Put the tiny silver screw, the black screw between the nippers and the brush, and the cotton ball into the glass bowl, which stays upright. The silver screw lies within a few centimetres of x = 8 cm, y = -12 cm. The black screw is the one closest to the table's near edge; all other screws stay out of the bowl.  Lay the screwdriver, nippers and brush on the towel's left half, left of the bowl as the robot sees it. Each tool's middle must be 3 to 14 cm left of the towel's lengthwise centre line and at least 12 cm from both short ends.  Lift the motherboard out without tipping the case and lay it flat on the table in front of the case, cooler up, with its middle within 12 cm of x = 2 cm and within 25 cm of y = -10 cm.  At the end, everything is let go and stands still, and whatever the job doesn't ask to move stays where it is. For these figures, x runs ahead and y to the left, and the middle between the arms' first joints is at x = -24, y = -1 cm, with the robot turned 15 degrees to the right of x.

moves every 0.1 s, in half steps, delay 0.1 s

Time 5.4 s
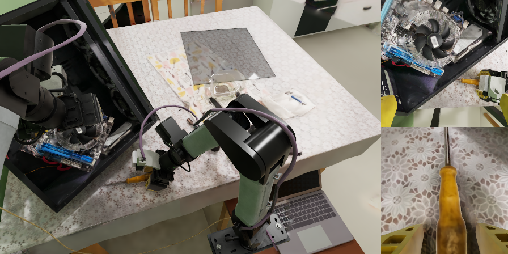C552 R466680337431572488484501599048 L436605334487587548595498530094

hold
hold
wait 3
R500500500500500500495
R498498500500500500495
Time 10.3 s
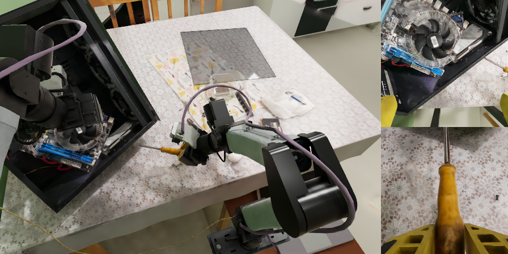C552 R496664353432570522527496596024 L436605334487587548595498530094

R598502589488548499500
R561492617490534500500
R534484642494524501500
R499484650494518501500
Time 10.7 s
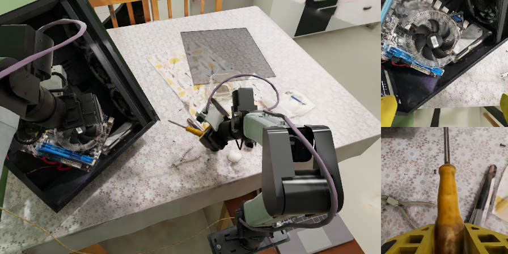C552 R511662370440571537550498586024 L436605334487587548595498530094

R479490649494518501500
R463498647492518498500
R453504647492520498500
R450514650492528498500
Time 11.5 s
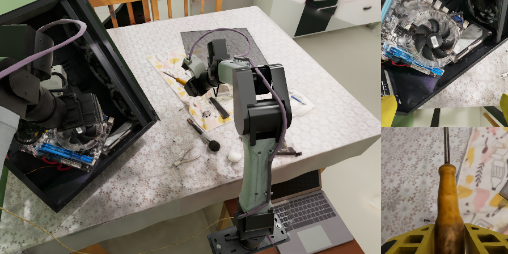C552 R498657420447570548566499575024 L436605334487587548595498530094

R451550653494576499500
R462556635494576499500
R473562615492576498500
R487570581490562498500
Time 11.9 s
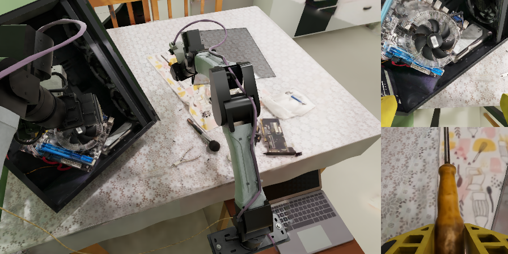C552 R487660443462569561585499553024 L436605334487587548595498530094

R496576561491546496500
R504588542491532496500
R506596536491522494500
R504596528493516494500
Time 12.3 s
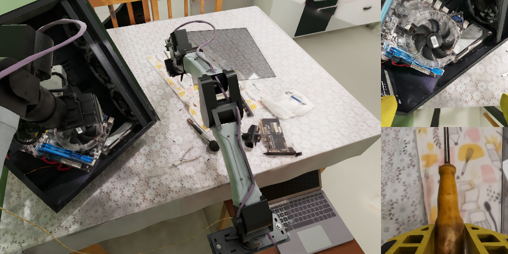C552 R484666454473570566593501537024 L436605334487587548595498530094

R503592521493512494500
R504570511495510495500
R504548509497508495500
R505532505499508498500
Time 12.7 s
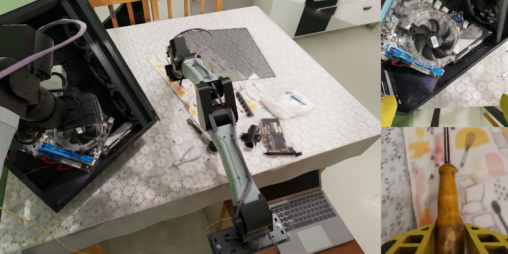C552 R484675456476573564594501535024 L436605334487587548595498530094

R503526507500508498500
R503532505500508498514
R503532505501508496513
R503532505501508496508
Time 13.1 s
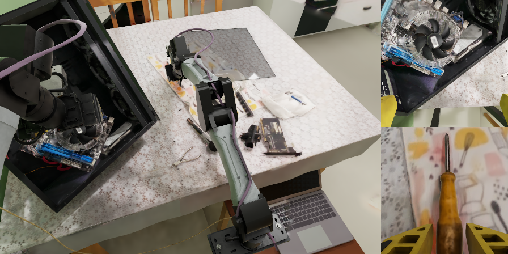C552 R484674457476572565594501534033 L436605334487587548595498530094

R502534500499506498500
R501532496
R499520496
R499510496
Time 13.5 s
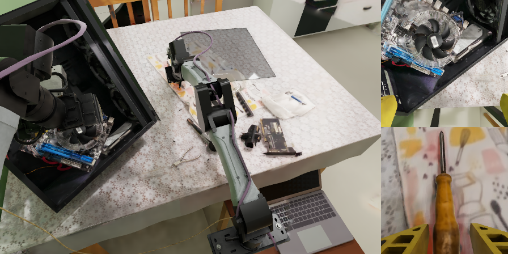C552 R484677457479572566595500531037 L436605334487587548595498530094

hold
hold
hold
R500496500
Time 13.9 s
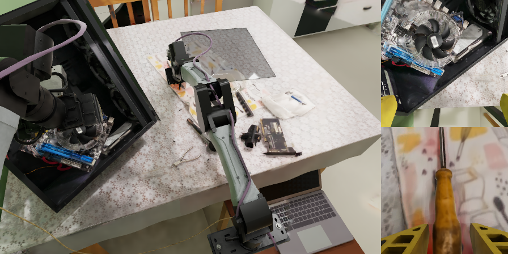C552 R484679457479572566595500531037 L436605334487587548595498530094

R500494500
R500496500
R500496500
R500494500
R500494500
R500496500
R500494500
R500494500
R501480496
R502466492
R507434479
R512402466
R521380445502496500500
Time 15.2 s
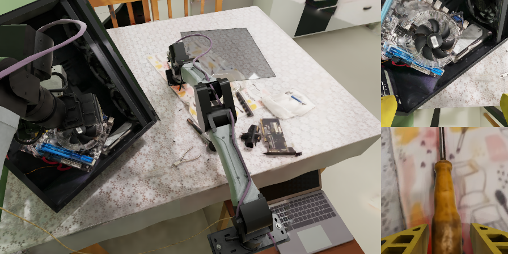C552 R485680455480575563595499531037 L436605334487587548595498530094

R527366437506492501500
R534382418506488501500
R538406410506486501500
R546430392504484499500
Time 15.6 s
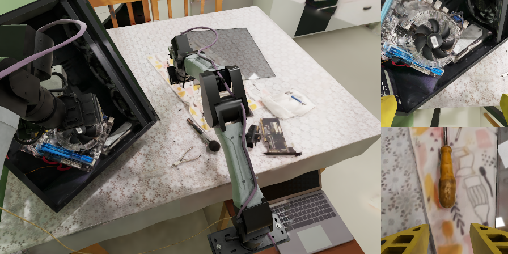C552 R489667441479578560594499533037 L436605334487587548595498530094

R554440383504482499500
R556442378504480501500
R553440379506480501500
R551448379508478502500
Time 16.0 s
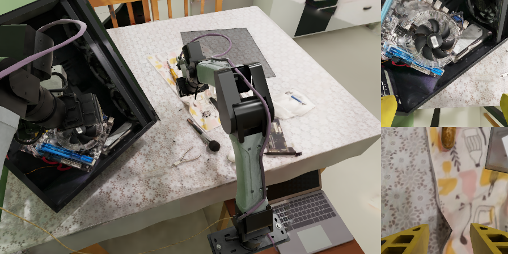C552 R498663419477581554592500540037 L436605334487587548595498530094

R550464374506478501500
R551480370502478500500
R550488368500478500500
R548494374500478500500
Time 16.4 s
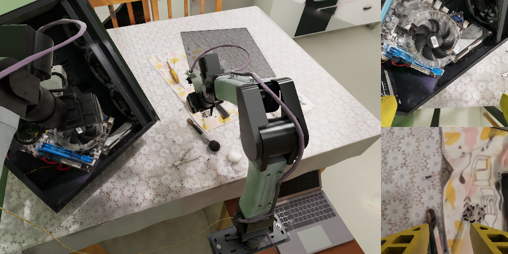C552 R508660397473582550588500547037 L436605334487587548595498530094

R546500375499476498500
R531522405498480500500
R517546428496482499500
R501556463498486500500
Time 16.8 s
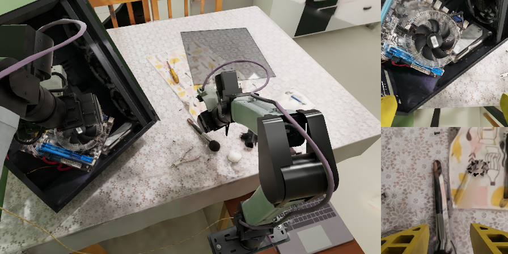C552 R516662379471583547585500553037 L436605334487587548595498530094

R495550488501490502500
R492522508505494503500
R493506513507496504500
R494498507505496503500
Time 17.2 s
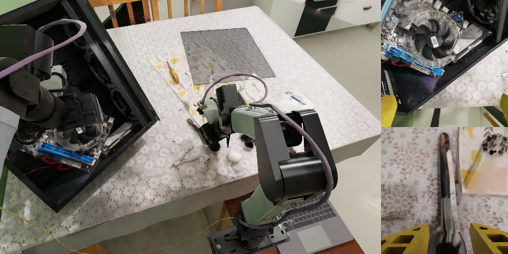C552 R516670375470584544583500556037 L436605334487587548595498530094

R495498503503496503500
R497500497
R497502495
R497502495
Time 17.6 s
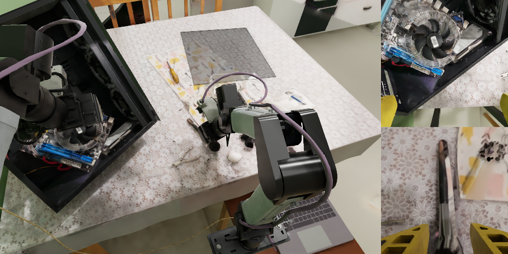C552 R516669376469583546582500557037 L436605334487587548595498530094

hold
hold
hold
hold
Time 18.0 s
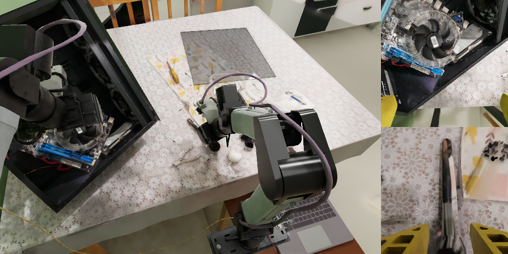C552 R515670376468583545582500558037 L436605334487587548595498530094

hold
R499512506
R495526513500498500500
R492538517
R490540516
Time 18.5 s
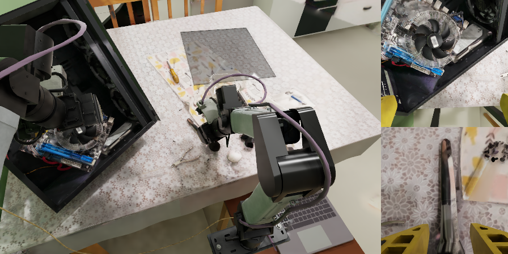C552 R515672376468583545581500558037 L436605334487587548595498530094

R490532516
R490522516504498501500
R492512515
R491512510
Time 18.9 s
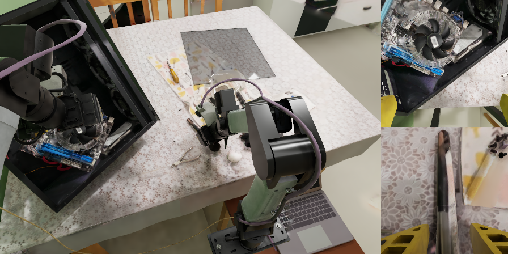C552 R515677378468584544581501558037 L436605334487587548595498530094

R490514508
R490518508
R490520506
R491520504
